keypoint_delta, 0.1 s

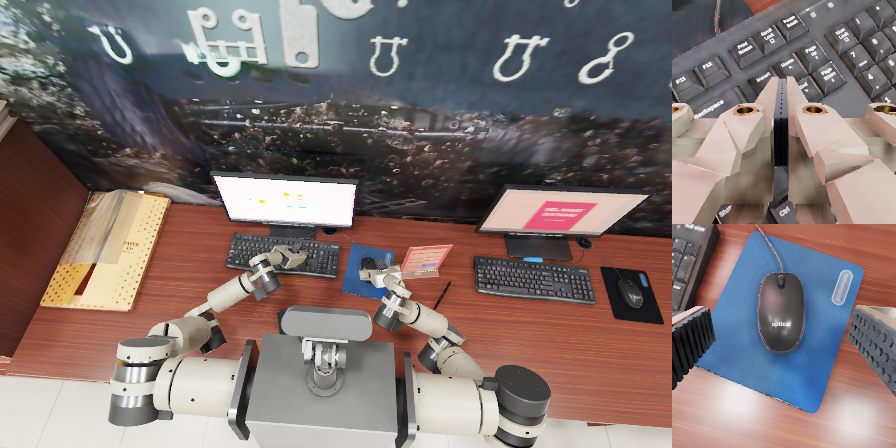R 157 1174 521, -10 82 56, 99 0 16, 75. L -108 1266 626, 39 79 47, 77 0 -64, 0. Camera 1308, 1 86 52, 100 -1 0

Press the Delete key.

R500500500495500499504500501 L499501500
